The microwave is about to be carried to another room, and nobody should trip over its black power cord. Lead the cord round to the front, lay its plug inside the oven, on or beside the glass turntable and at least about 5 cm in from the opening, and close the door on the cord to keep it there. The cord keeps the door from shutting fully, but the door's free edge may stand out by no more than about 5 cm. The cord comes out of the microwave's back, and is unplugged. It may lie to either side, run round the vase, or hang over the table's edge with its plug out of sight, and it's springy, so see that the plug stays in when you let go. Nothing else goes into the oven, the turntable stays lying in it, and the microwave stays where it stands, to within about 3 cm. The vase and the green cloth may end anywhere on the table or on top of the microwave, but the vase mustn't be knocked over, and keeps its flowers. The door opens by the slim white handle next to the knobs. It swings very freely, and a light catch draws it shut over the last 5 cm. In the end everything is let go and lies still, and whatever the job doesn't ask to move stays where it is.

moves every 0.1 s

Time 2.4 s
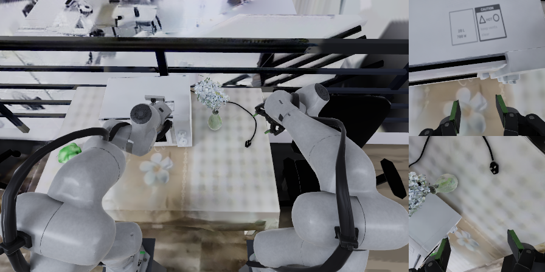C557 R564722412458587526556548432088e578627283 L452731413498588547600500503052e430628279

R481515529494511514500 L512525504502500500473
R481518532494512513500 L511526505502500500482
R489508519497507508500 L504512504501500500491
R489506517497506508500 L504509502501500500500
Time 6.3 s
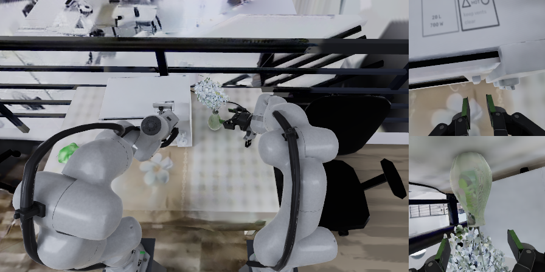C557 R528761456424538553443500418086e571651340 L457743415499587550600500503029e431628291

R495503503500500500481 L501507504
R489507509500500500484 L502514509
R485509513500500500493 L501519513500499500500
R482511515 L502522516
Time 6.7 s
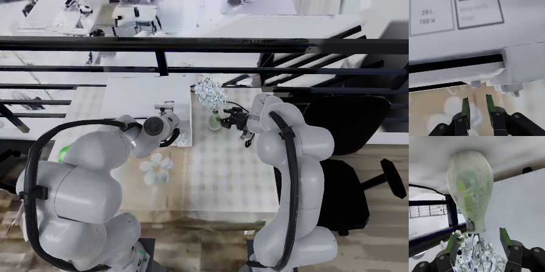C557 R524763459424538553443500418068e570654343 L458749418499587550600500503029e428629300

R482511514 L502523517
R485509513 L502518513
R487508512 L501513509
R491505509 L500505504
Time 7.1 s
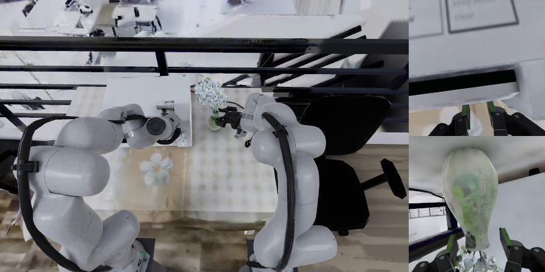C557 R517767463424538553443500418068e568659346 L458756423499587550600499504029e418632312

R493504507 L500503502
R496502504500500500460 L499502501500499501471
R497502502500500500460 L499501500500499501471
R499501501500500500460 L500500496500501501474
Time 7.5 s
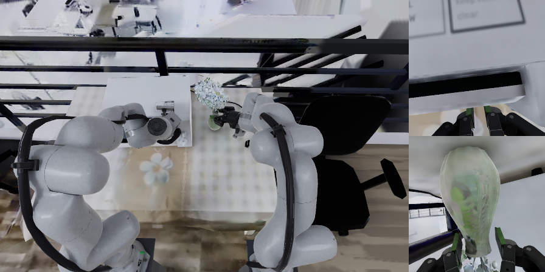C557 R516767464424537553443499418050e567660347 L458757423497587550600500505018e418632313

R499500501500500500460 L502500492500503500482
R500501501500500500460 L500500482500507500482
R499501501500500500460 L500500475500509500482
R500500501500500500460 L498500468500511499490
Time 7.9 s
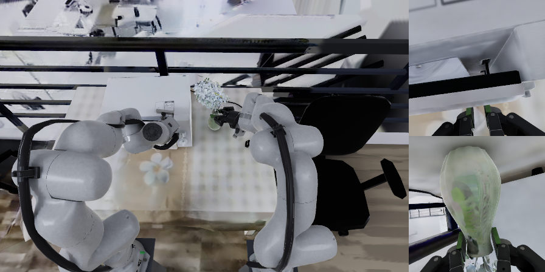C557 R516767464424537553442499418043e567660347 L457757416502586550600500495019e421630308

R500498500501500499460 L496500466500511500490
L498500478500507499490
R501496500 L497500481499506500490
R502494499 L497500483499507500490
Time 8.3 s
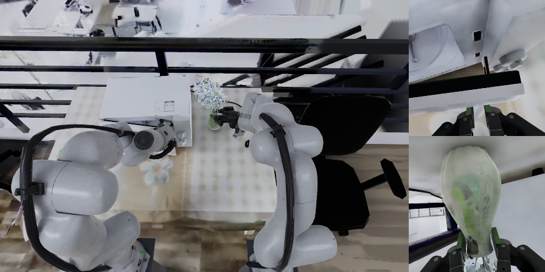C557 R516767464424538553443500418043e567660347 L456757409507586550599500485019e426629301

R502492499 L496500478500507500490
R501492499 L498500484500504499490
R500492499 L499500489499503500490
R500493499 L499500490499504500490
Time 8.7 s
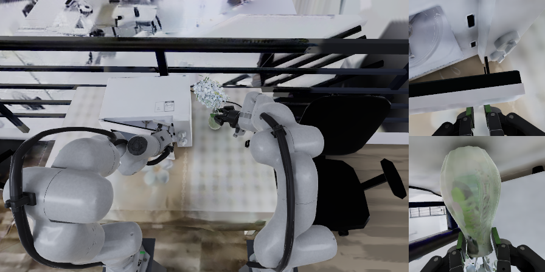C557 R516766464424538554442501418043e567659346 L454757402511586549597500477019e424628296

R501492499 L498500488499504500490
R501493499 L499500489500503500490
R501494498 L499500491500503499490
R501495498 L500500494
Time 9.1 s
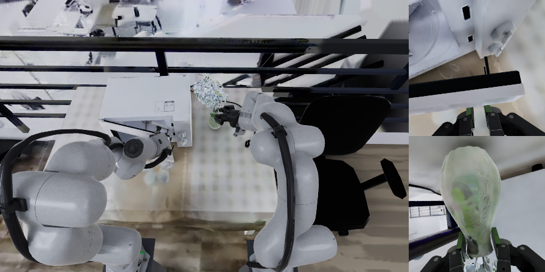C557 R516764464425538554442501418043e567658346 L453757399513586548596500473019e421627293

R501494499 L500500493
R501493499 L500500493500502500490
R501494499 L499500492
R501495499 L500500494
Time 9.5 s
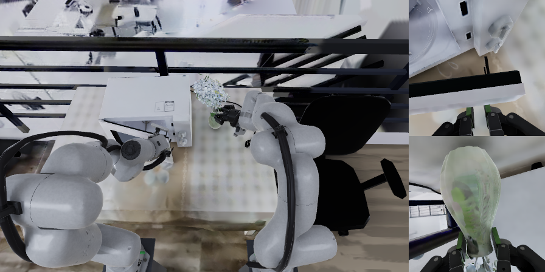C557 R516763464424538554442501418043e567657345 L453757397515586548596500471019e419627292

R501496499 L501500497
R500496500 L502500498
R500497500 L502500498
L502500498
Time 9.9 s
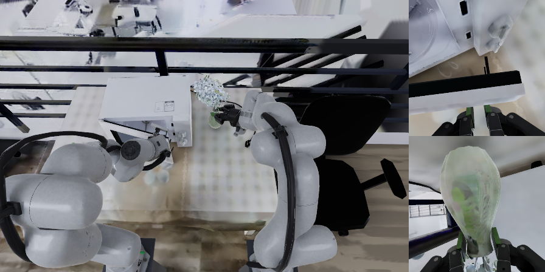C557 R516763464424538554442501418043e567657345 L453757397515586548596500471019e419627292

L502500498
L502500498
L502500498
R500494500 L502500498500500500540
R500488500 L502500498500500500540
R501475499499499500490 L501497497499500500540
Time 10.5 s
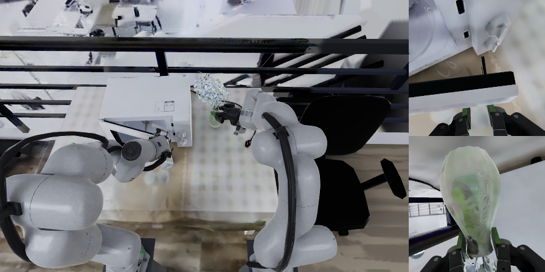C557 R516760464424537553443501418043e567656344 L454757396515587548596500471028e420627292

R502467499 L497493499499499500534
R502477499 L497494500499499501525
R501473499500499500490 L498485496498498501516
R501465498 L496475494497496501507
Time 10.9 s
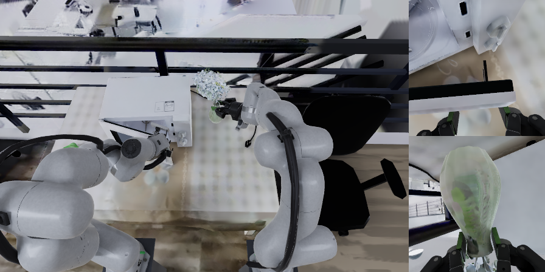C557 R517750464423538552444500417043e568651339 L453754395514587547596500473062e416627288

R502445500500498500490 L494462491494493501500
R503443499 L490460490493490502500
R502453498499498500490 L490466495492488502500
R502454500 L491471500492486501500
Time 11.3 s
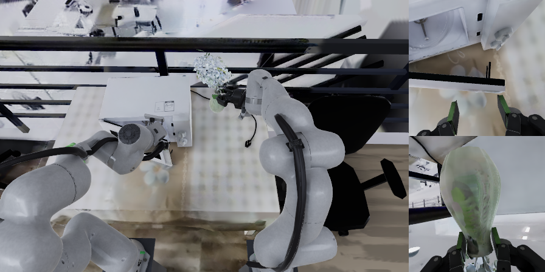C557 R518724464422537550446500416043e569642329 L450737392506592539599499489062e404630269

R500456500500498500490 L491481502493486501500e497501497
R497461501 L492484503494487500500
R495473500 L492487503495489500500
R490474502499499500490 L491486504494489500500
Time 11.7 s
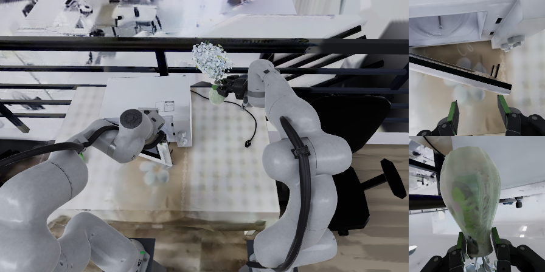C557 R517709464421537548448500415043e570639324 L446731392500595531600498508062e403630269

R485470502499498500490 L491486504494488500500
R484473503 L493487504495489501500
R480479503500498500490 L493489504495489500500
R475484503 L492490505495487499500
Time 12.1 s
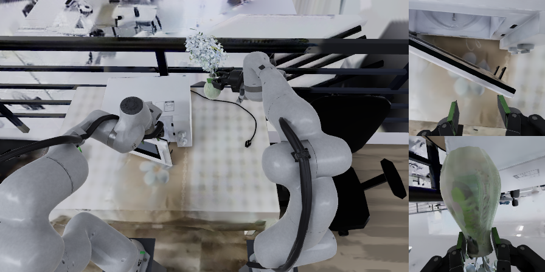C557 R509698464419537546451500413043e569638322 L443726393495597524597498525062e405629271

R474486504500498500490 L492491506496489500500
R472491505 L493494506497489500500
R470495506500498500490 L493496507496487499500
R472496505 L492497508497489498500
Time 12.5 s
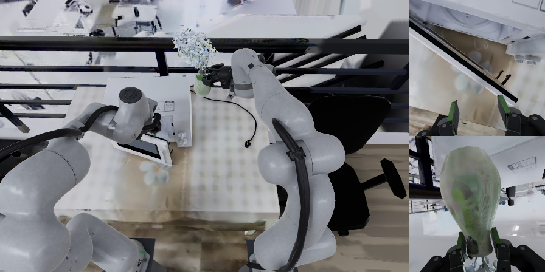C557 R499695464418537543453500412043e566639324 L441724395493598518591499540062e408629273

R471498505500498500490 L493498509497489498500
R471501505 L493500508498487498500
R470502506500498500490 L492500508498489499500
R468501506500498499490 L493499509498489498500
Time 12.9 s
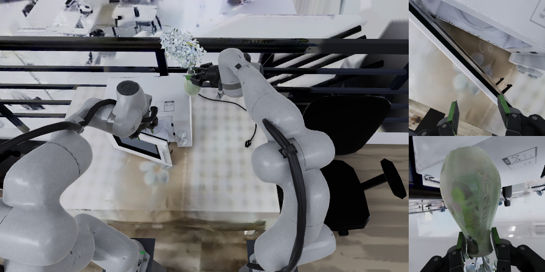C557 R484695465416538540457500410043e562642327 L437724399493599514582498557062e410628278

R468500505 L492500509497487498500
R471500505500499500490 L491499509497488498500
R469503505500499500490 L493500510498488498500
R469503506500498500490 L493499509498486498500
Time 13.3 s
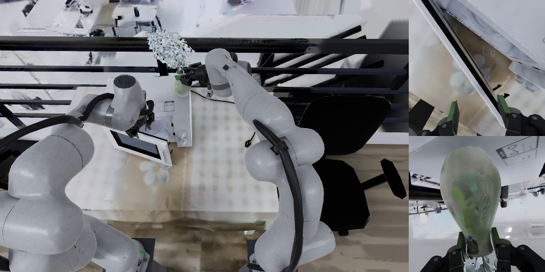C557 R472696465415538537460500408043e558645331 L434724402494599510569497572062e412627282

R475502506 L492500508498489498500
R478504505 L493499509497489498500
R482505504501500500490 L493500509498488498500
R482505504 L492500509498489499500
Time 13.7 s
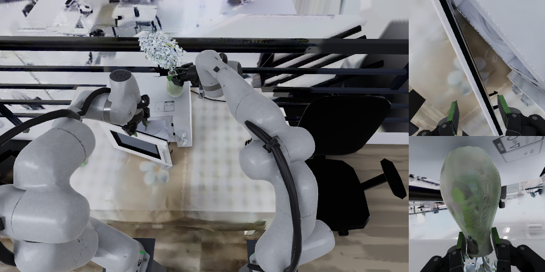C557 R463697466415538536461500408043e555649334 L431724405495600506556498583062e414627286

R486507504 L493500509498489498500
R492506503 L493499508497488498500
R494505503 L492499509498489498500
R495503503 L497500505499494499500
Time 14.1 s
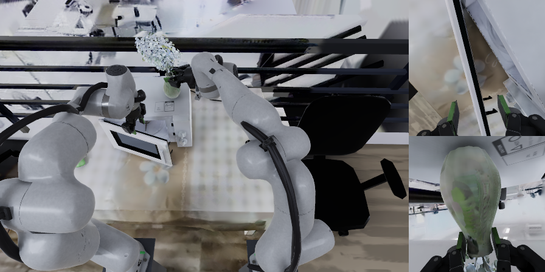C557 R460700466415538536461500408043e553650335 L428724408497600503543499590062e416627290

R496503502 L497500504499495499500
R498502502 L495500505498493498500
R498503502 L494500507498492498500
R499503502 L496500506499495499500
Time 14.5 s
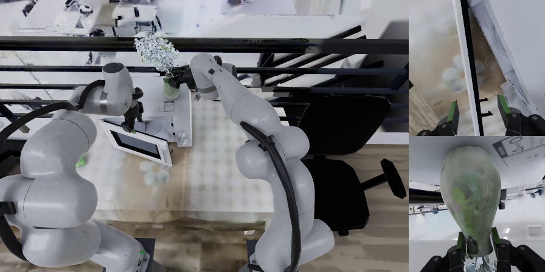C557 R459701466415538536461500408043e553651336 L427724409499600501534499594062e416627292

R499502502 L498499503499496500500
R499502502 L497499503499496499500
R499502502 L498500503
R499502502 L498500502
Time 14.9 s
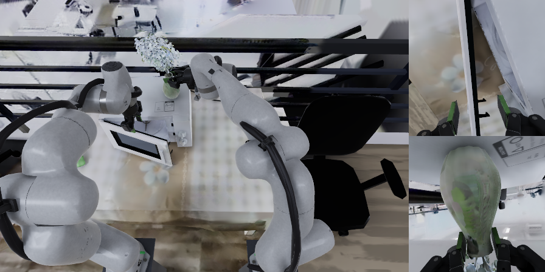C557 R459701466415538536461500408043e553651336 L426724410500600500529500596062e417627294

R499502502 L500500501
R499502502
R499502501
R499502501
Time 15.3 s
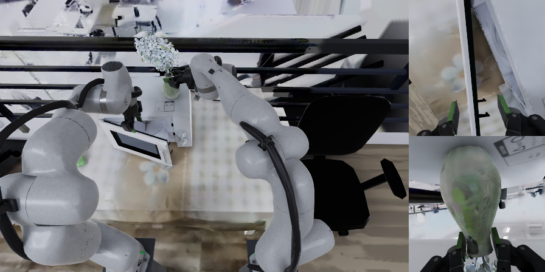C557 R459701467415538537461500408043e553651336 L426724410500600500529500596062e417627294

R500502500
R500502500
R500502500
R500502500
R500502500
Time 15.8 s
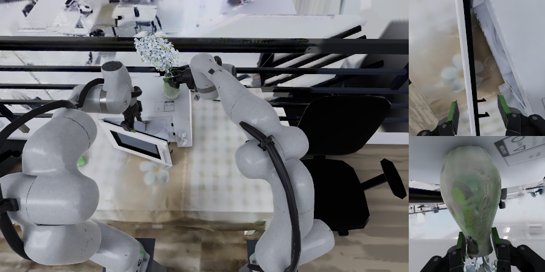C557 R459701467415537537461500408043e553651336 L426724410500600500529500596062e417627294

R500502500499500500527
R500502500499500500527
R500502500500500500527
R500501499500499500526
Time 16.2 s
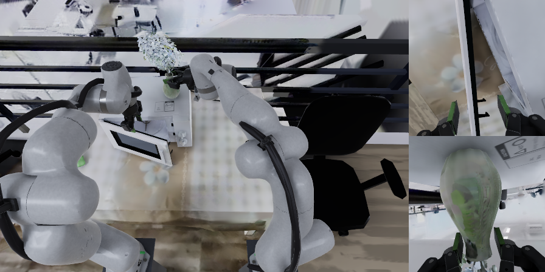C557 R459702467415538537461500408057e553652336 L426724410500600500529500596062e417627294

R502496498500499500518
R504493497500499500508 L500502500
R512494494 L499508499
R517494491500498499500 L499515498500501500500
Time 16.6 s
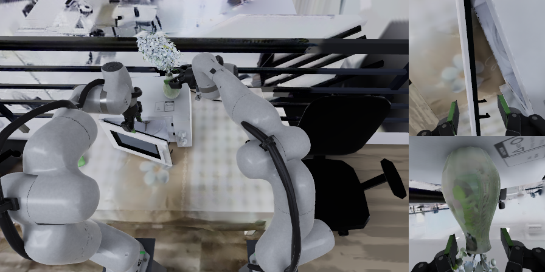C557 R462700466415538536461501408070e554650335 L426726410500600499530501595062e417627294

R525491488501496498500 L499523496501502500500
R530491487502494497500 L499527496501503500500
R535496488502492496500 L498524496501503500460
R536501490503490495500 L498519498500502500460
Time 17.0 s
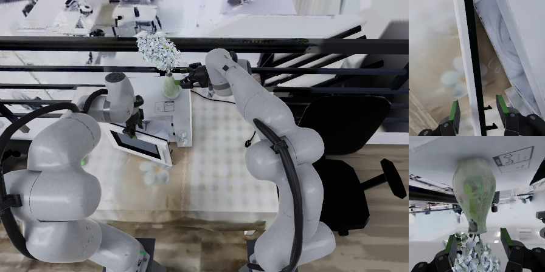C557 R474697462414541530470506405070e560645331 L425736408500600500533500594054e417628296

R523503495502493496500 L499509499500501500460
R521505497503492496500 L500504500501500500460
R524508496505489494500 L500501500501500500461
R528508498503490495500 L500502499500500500470
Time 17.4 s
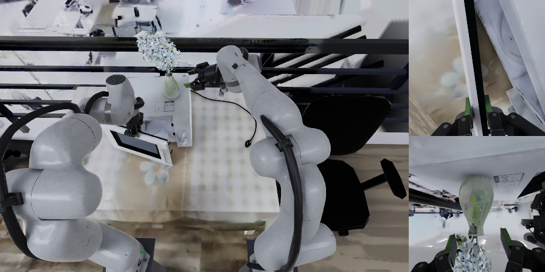C557 R485700461414546521483513402070e563645333 L425738408500600500534500594022e418628297

R531508500503490495500 L499501497500501500479
R527510499504488493500 L498501496500502500479
R525509499503490494500 L498501495500502500479
R529508500503489494500 L495501490500505500490
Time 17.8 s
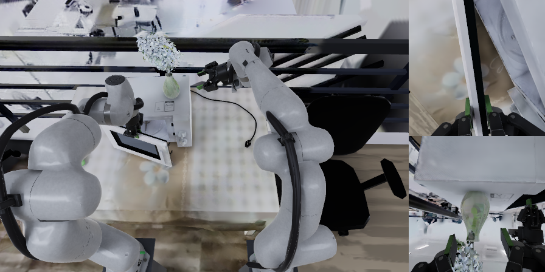C557 R496704461415552511499519402070e567648336 L425738407500600500536500593022e417628295

R530510498505488493500 L493501486501508500490
R527508499504489494500 L493501486501508500490
R529509500504489495500 L490501484501509500490
R529512499504488493500 L487501480500513500490
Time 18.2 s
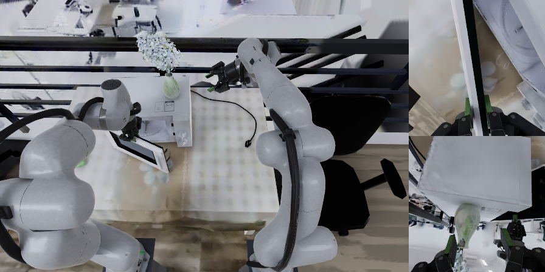C557 R508708460419559501517526405070e570652341 L422738401500600500549500587022e415627290

R526510500503490494500 L487501480500512500490
R526512500503489494460 L485501481501512500490
R527516500505487493460 L484501481501514501490
R523515501503490494462 L485501483501512501490
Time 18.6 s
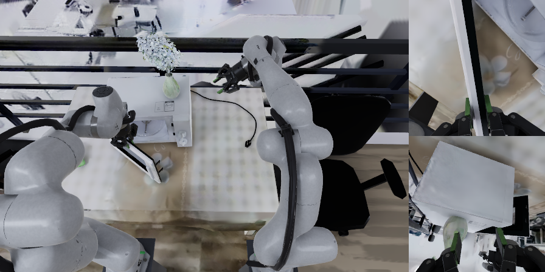C557 R519714461426567493535529411052e572658346 L417738393500600500565500576022e411627282

R522517501503491495472 L484501484501511500490
R523521500505488493481 L482500484500513500490
R520519501504490494491 L483500485500512500490
R521520502503490494500 L481500486501511500490
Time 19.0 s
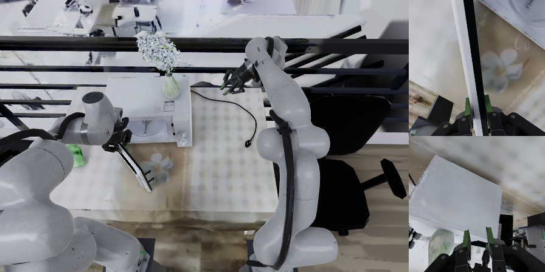C557 R527723461433573487550531419028e574665351 L411738386501600499577500564022e407628274

R523522501504488493500 L480500487501513501490
R520520501503489494500 L481500488501512501490
R520521502503490494500 L483500491501510500490
R524522501505488493500 L484500492501510500490
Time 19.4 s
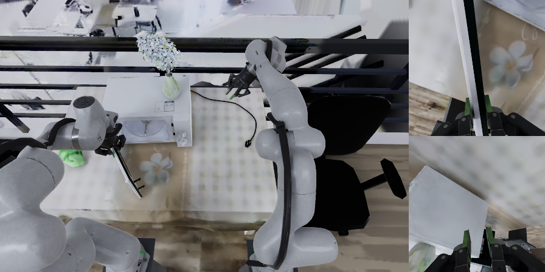C557 R536732462443580482565531430028e575673355 L404738381500600499587500550022e405630269

R521519501504490494500 L486500493501509500490
R520520501503490494500 L490500496501505500490
R524522501504488493500 L494500497501504500490
R521519502504490494500 L495500498500503501490
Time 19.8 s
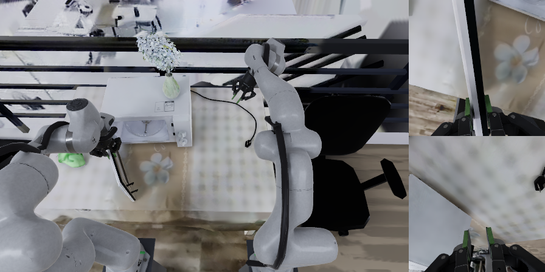C557 R545741463453586479578528444028e575679358 L400738379500600500590500543022e403631267

R520521502504490494500 L497500499e502500498
R524522501505488493500
R521521501504490494500
R520522502504490494500
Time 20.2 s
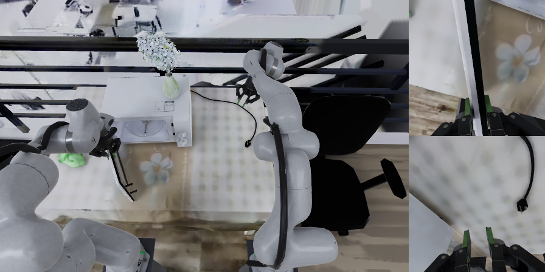C557 R553750464464591478588525459028e575683360 L400738379500600500591500542022e404631266

R523522502505488493500
R520520502504490493500
R520522501503491494500
R524523501504489493500
